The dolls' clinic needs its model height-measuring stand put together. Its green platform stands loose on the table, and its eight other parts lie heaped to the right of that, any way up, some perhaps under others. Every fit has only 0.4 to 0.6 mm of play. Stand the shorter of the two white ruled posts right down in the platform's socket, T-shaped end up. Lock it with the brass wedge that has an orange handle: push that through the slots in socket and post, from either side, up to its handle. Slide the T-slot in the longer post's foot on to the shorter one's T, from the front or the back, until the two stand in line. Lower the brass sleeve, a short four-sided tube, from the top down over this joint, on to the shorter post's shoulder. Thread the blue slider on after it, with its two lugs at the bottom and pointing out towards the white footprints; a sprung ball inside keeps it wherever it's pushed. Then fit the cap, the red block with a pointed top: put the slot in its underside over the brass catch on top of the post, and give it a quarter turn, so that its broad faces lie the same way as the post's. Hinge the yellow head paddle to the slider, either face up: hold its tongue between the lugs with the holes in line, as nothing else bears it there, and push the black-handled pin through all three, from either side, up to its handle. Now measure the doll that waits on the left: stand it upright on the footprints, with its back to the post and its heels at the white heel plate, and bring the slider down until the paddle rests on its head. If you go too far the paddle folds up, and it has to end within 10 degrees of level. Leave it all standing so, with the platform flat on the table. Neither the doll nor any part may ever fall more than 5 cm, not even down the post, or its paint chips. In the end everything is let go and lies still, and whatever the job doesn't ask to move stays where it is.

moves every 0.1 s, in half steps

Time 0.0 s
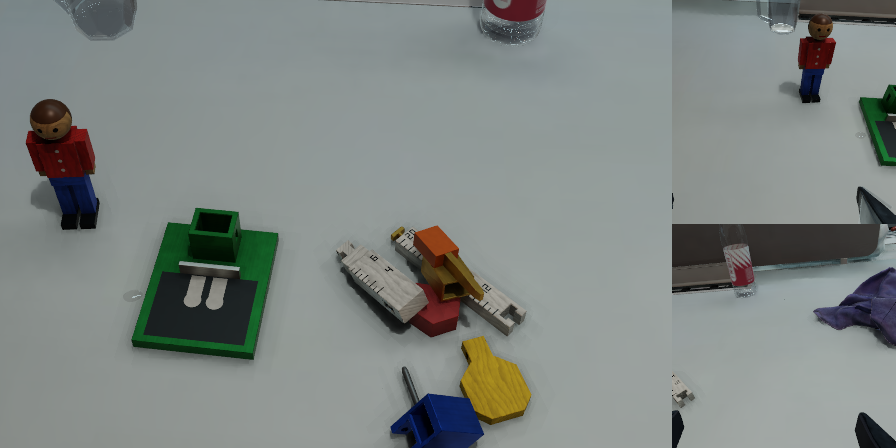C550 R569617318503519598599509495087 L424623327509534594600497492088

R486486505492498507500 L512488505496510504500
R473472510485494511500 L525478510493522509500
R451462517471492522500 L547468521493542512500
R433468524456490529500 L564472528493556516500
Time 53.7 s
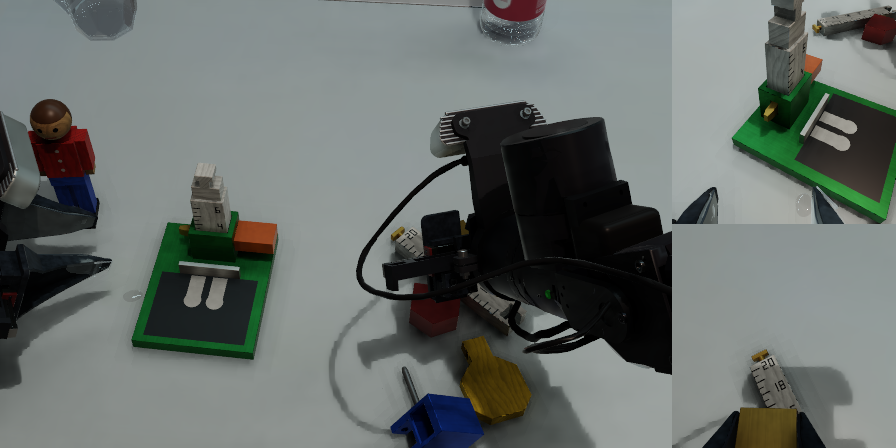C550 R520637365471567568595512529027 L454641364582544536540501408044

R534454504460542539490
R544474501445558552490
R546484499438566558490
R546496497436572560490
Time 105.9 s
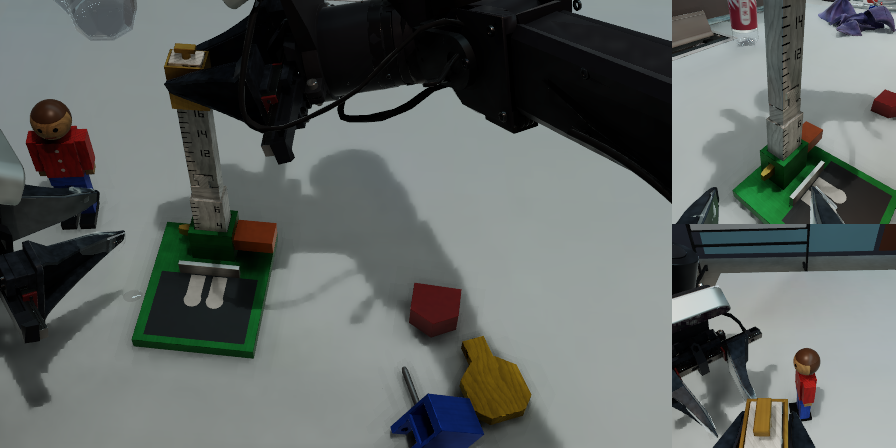C550 R469604370405528511511500599019 L457630362580523555556501417044

R502522500
R502522500
R502524500
R502524502
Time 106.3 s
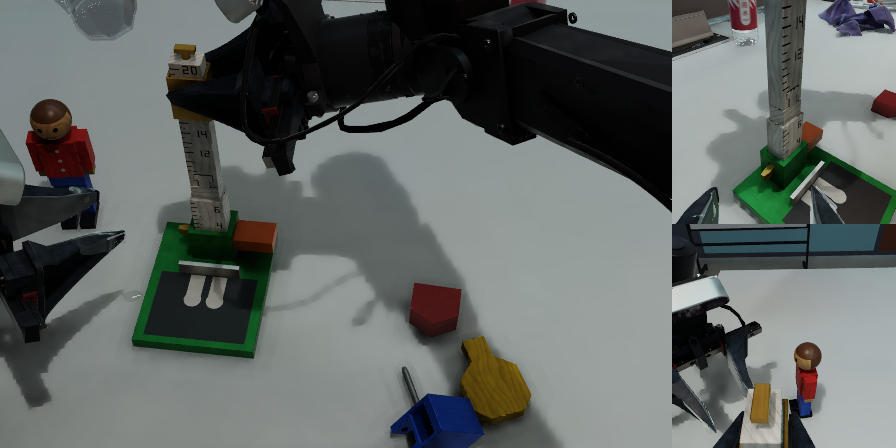C550 R469607370405528511511500599019 L457630362580523555556501417044

R502522502
R502520500
R502520500
R502520500
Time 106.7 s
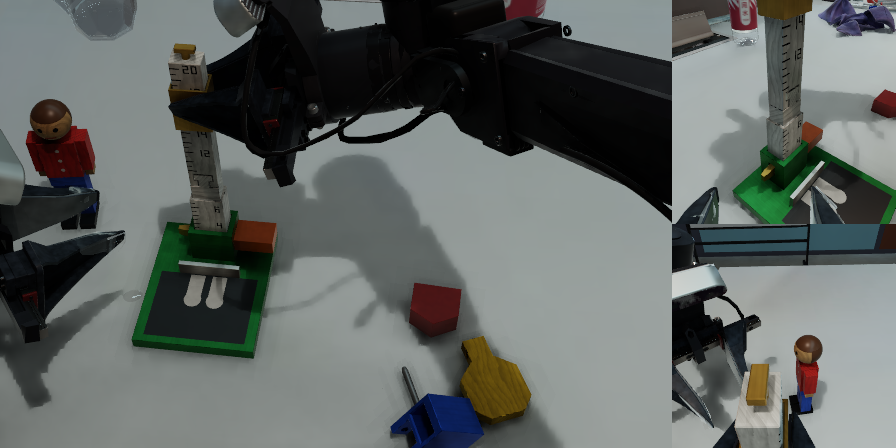C550 R469609370405528511511500599019 L457630362580523555556501417044

R502522502
R502522502
R502520500
R502518500
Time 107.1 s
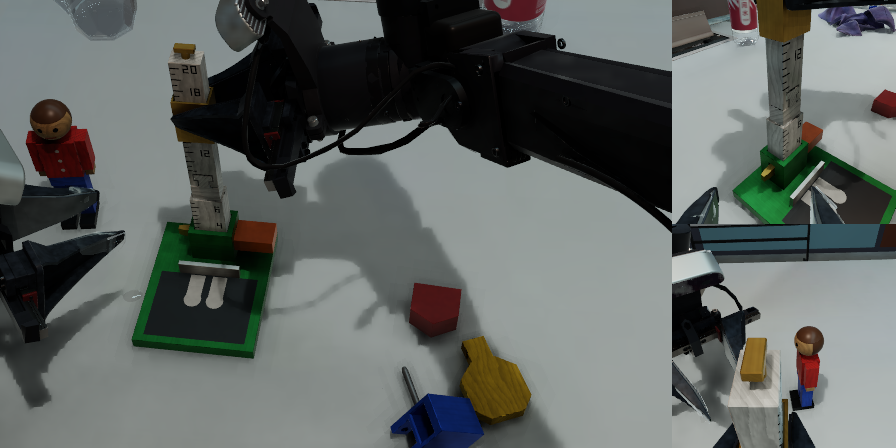C550 R469612370405528511511500599019 L457630362580523555556501417044

R502520502
R502520502
R502520500
R502518500
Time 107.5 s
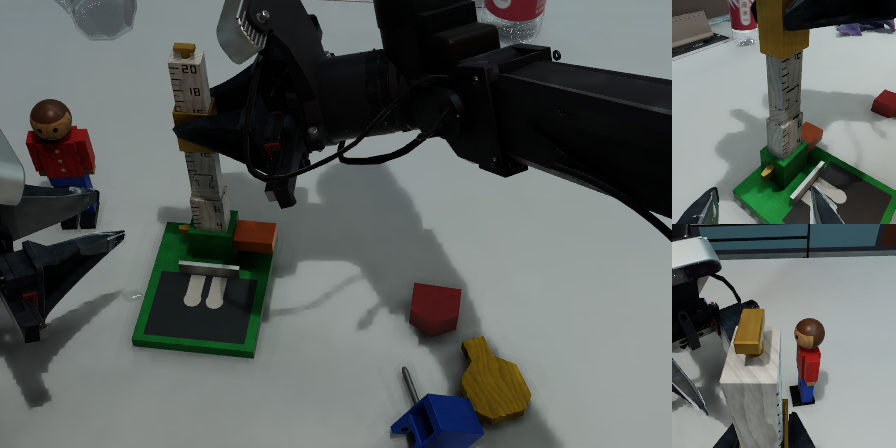C550 R469615370405528511511500599019 L457630362580523555556501417044

R502516502
R502518502
R502518502
R502518500
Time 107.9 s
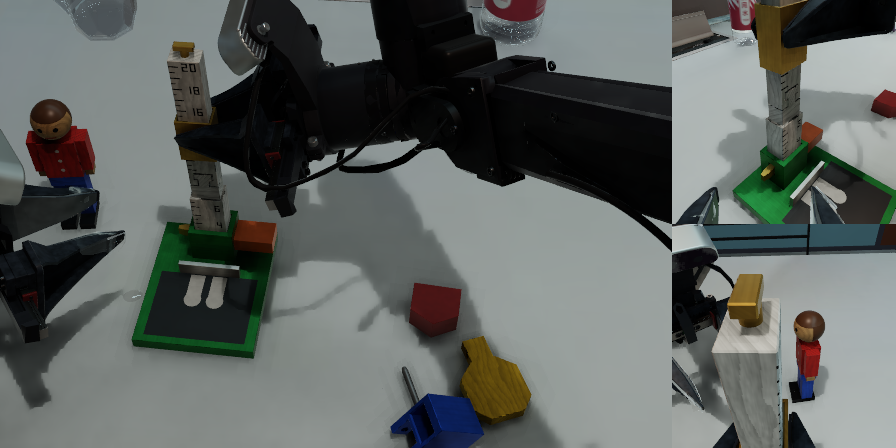C550 R469617370405528511511500599019 L457630362580523555556501417044

R502518500
R502520500
R502518500
R502512500
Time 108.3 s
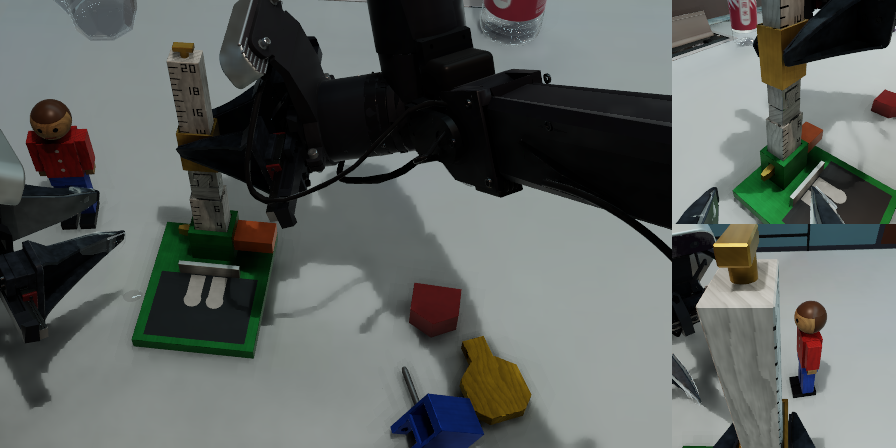C550 R469620370405528511511500599019 L457630362580523555556501417044

R502506502
R502504502
R502504500
hold
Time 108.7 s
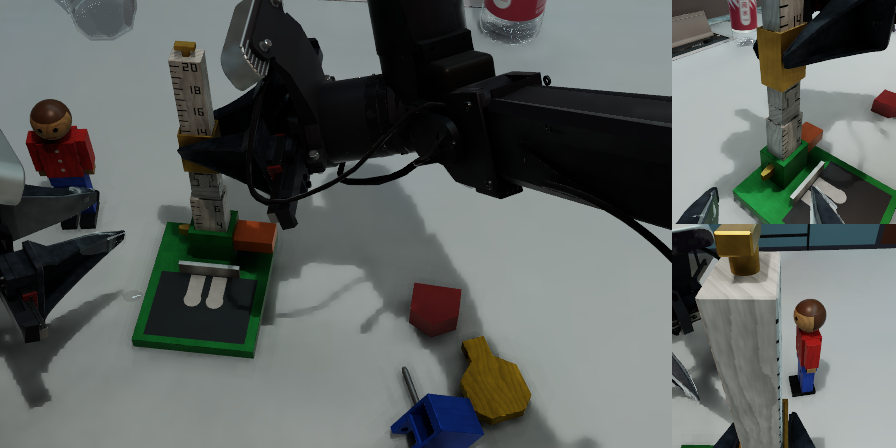C550 R469620370405528511511500599019 L457630362580523555556501417044

hold
hold
hold
R500500502502500502490
R502502502502502504490
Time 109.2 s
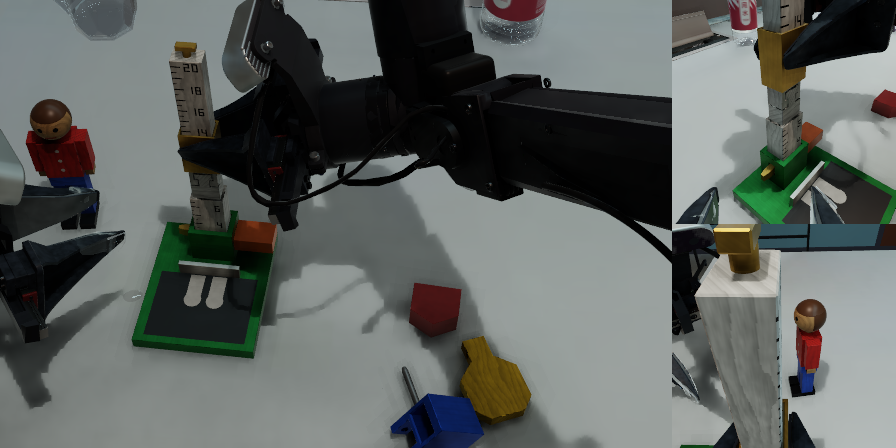C550 R470620370404527511511499599019 L457630362580523555556501417044

hold
R500500502502502502490
R500500504
R500504502
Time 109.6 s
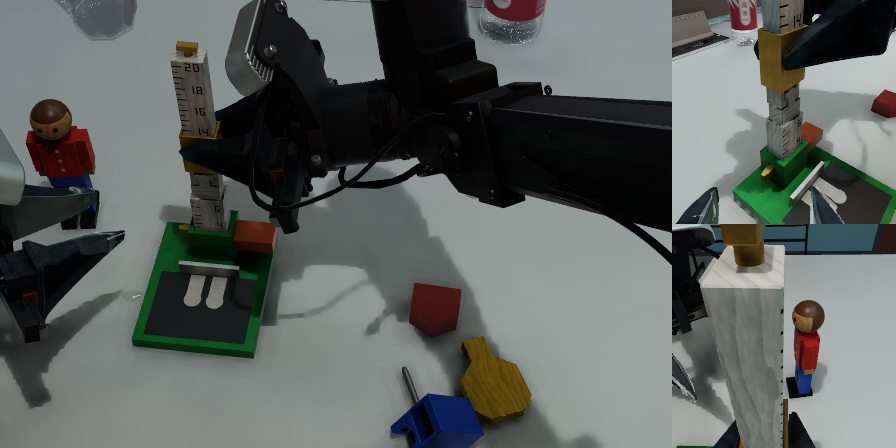C550 R470620371404526512512498599019 L457630362580523555556501417044

R502506502
R502508502
R500508500
R500508498
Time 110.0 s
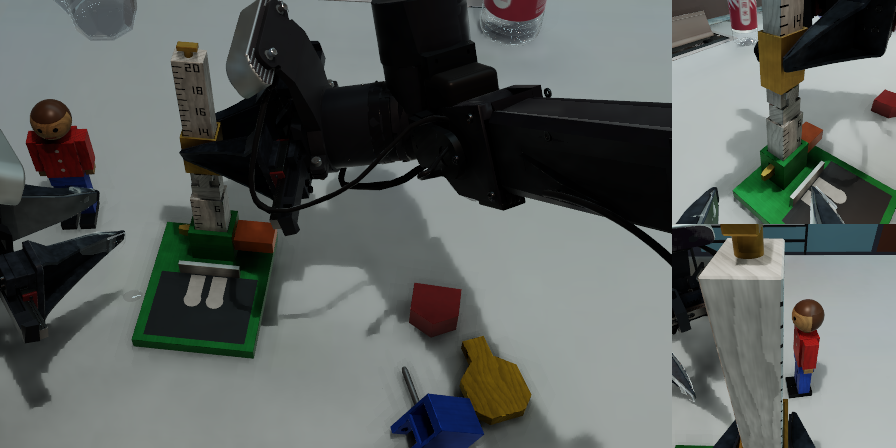C550 R470621371404526512512498599019 L457630362580523555556501417044

R500506498
R500504498
R500504496
R500504496
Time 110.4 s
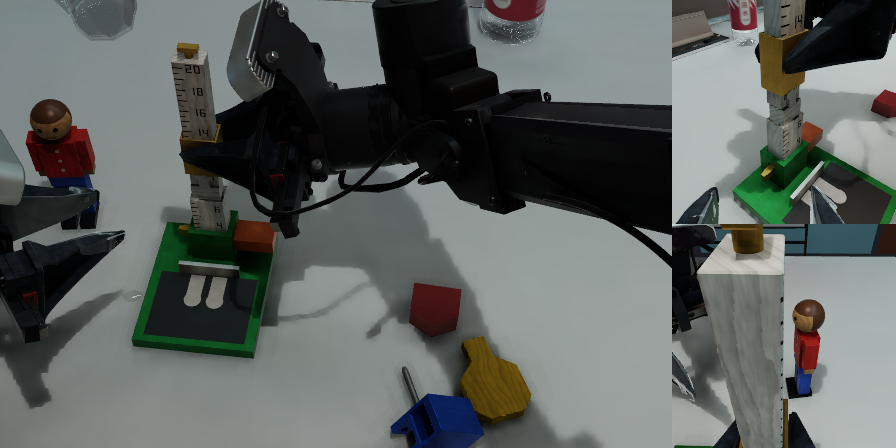C550 R470621370404525512512497599019 L457630362580523555556501417044

R500506496
R500506494
R500506494496502498490
R500506494
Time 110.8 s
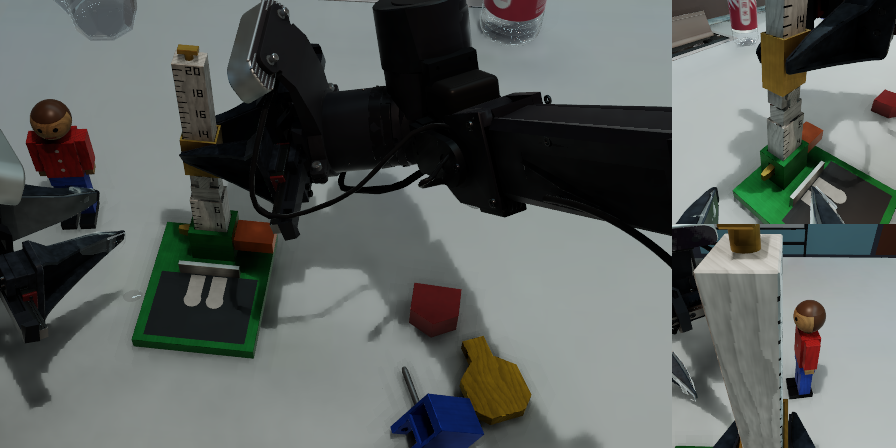C550 R470621370404525512512497599019 L457630362580523555556501417044

R500506494
R500506494
R500506494
R500506494
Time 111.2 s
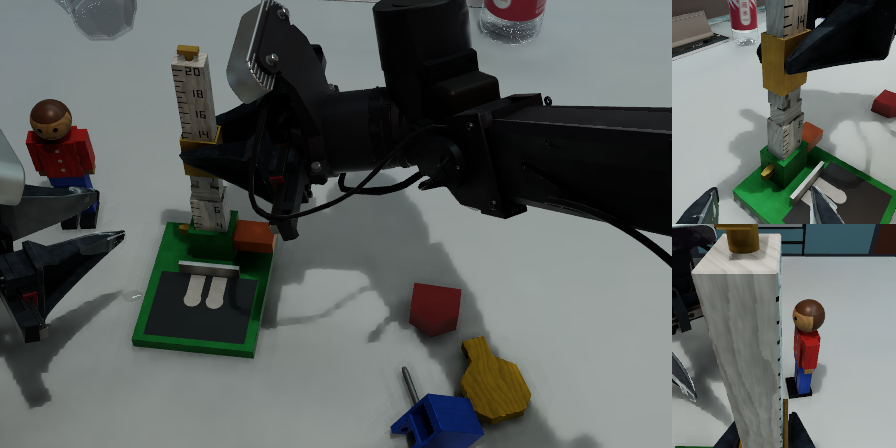C550 R470621370404525513513497599019 L457630362580523555556501417044

R500506494
R500508494
R500504498
R500502498
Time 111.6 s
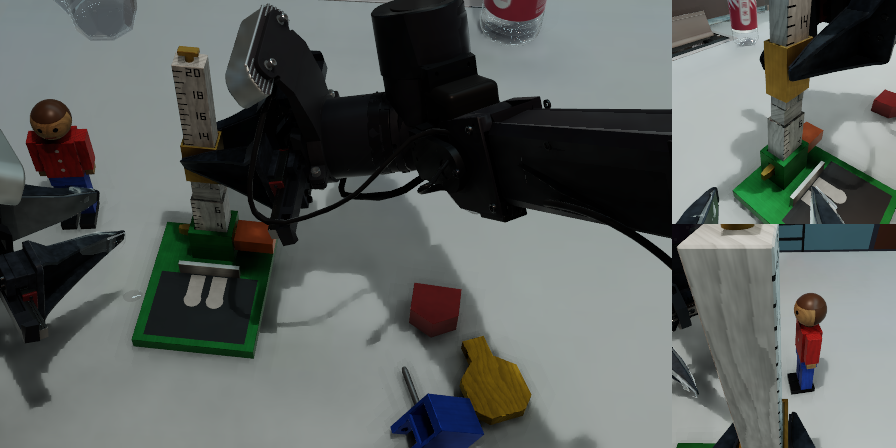C550 R470622370405527513513499599019 L457630362580523555556501417044

R500504500
R500506500
R502508500
R502510500
R502514502
R500518502
R500520500
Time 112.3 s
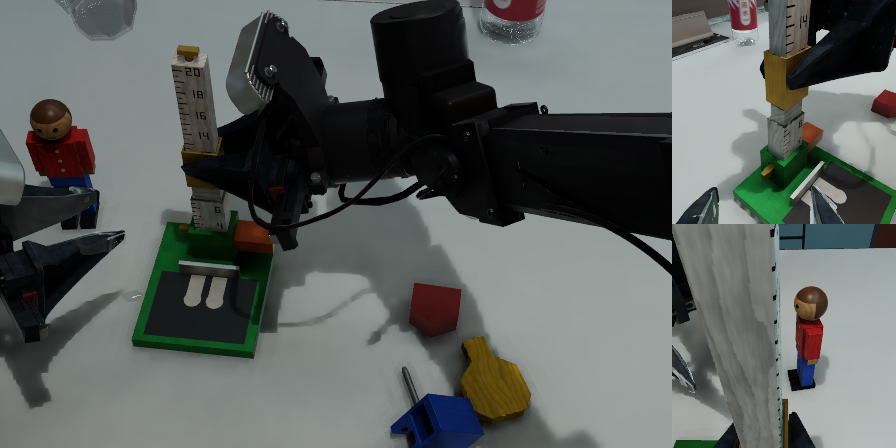C550 R470624370405527513513499599019 L457630362580523555556501417044

R502520500
R502514502
R502518502
R502518500
